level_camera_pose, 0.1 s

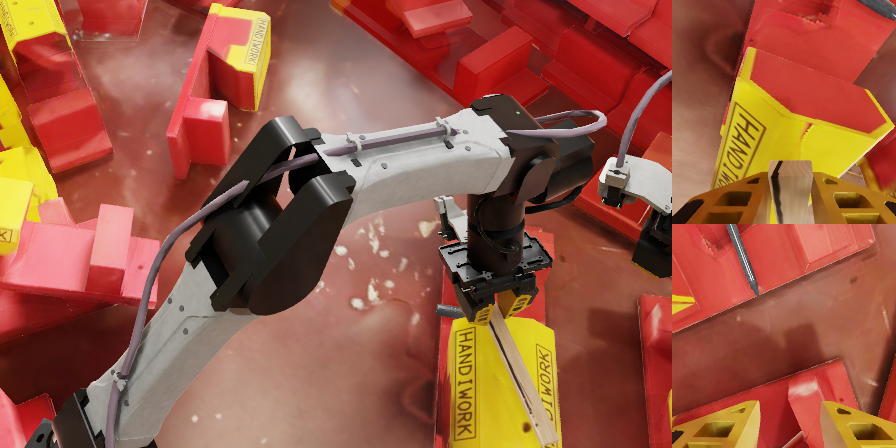R 353 738 485, -23 97 10, 49 2 87, 29. L 173 760 417, 11 96 -25, 96 -3 29, 18. Camera 945, 0 82 58, 100 0 0
R588684371477597510549502587029 L543690354511596475596497529018

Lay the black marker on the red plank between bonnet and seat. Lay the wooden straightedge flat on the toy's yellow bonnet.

R589684371478597510550503587030 L542695353507596472596502529003
